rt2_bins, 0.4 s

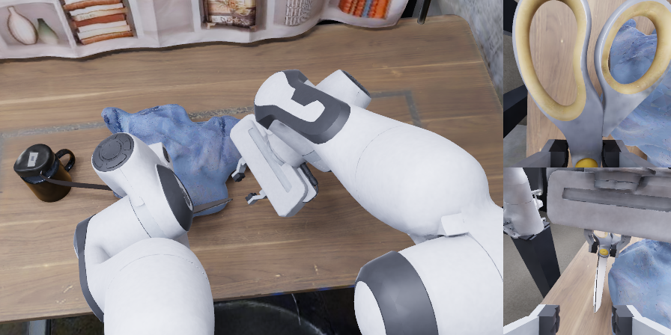R 441 -73 226, -26 69 -68, 92 38 3, 39. L 423 59 179, 4 -23 -97, 99 12 2, 25. Camera 2 -31 1127, 47 -6 -88, -12 -99 0

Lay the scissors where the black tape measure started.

0 127 131 125 128 129 117 128 128 111 130 128 128 139 208
